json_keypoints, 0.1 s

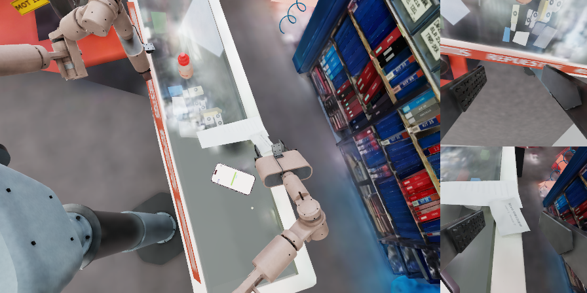R 656 -78 40, 25 67 -70, 94 -35 0, 81. L 437 390 114, 0 1 -100, -14 -99 -1, 82. Camera 373 -194 993, 14 21 -97, 83 -55 0
{"right": {"points": [625.9, -159.0, 124.1, 608.1, -60.7, 40.6, 703.0, -95.9, 40.1]}, "left": {"points": [438.1, 388.7, 234.3, 430.4, 339.4, 113.9, 444.6, 440.0, 114.7]}}

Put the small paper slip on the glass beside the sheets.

{"right": {"points": [625.8, -145.2, 109.4, 607.6, -47.0, 25.6, 703.5, -81.7, 26.2]}, "left": {"points": [439.3, 387.4, 235.7, 432.1, 338.0, 115.3, 446.5, 438.5, 116.0]}}
